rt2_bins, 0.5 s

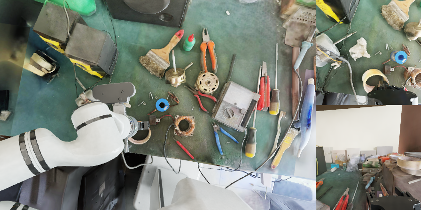R 421 -330 148, 93 24 -27, 25 -97 0, 64. L 174 280 100, -3 -12 -99, 39 -92 10, 7. Camera 235 240 692, 5 0 -100, 31 -95 2

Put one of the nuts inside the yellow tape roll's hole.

0 128 128 128 128 128 128 0 118 126 100 121 129 115 255
